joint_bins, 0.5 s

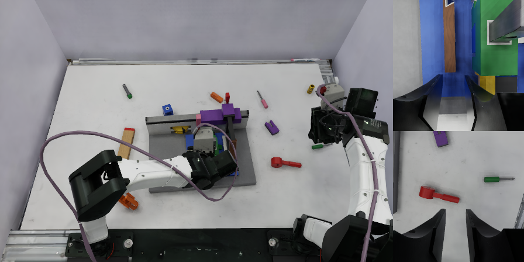R joints -16 67 64 -51 -18 -22, 279 -349 200, 63 13 -77, 20 -98 -1, 26. L joints -67 104 68 -33 -43 -61, 236 -6 71, 73 3 -69, 5 -100 0, 30. Camera -168 9 954, 52 0 -86, -1 -100 0

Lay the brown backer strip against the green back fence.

128 128 128 128 128 128 78 166 91 97 178 185 216 0
